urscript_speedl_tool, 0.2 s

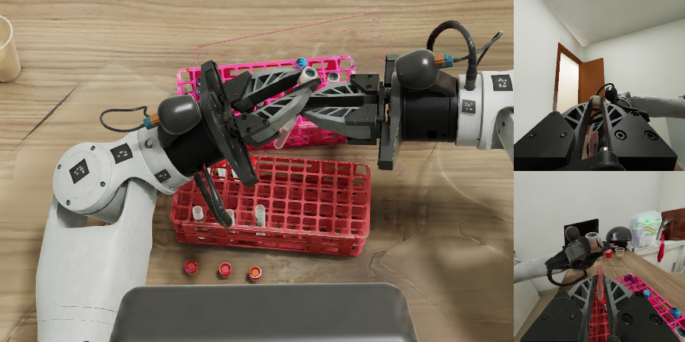R 41 646 405, -98 17 13, 16 15 98, 11. L 44 589 404, 87 -40 29, 32 3 -95, 15. Camera 859, -1 89 45, 100 1 0

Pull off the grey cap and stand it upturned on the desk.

speedl(in_tool([-0.013, -0.042, -0.033, -0.19, -0.11, -0.01]), a=5) # right
rq_move(255) # right
speedl(in_tool([0.044, 0.067, -0.151, 0.08, -0.72, 1.23]), a=5) # left
rq_move(255) # left
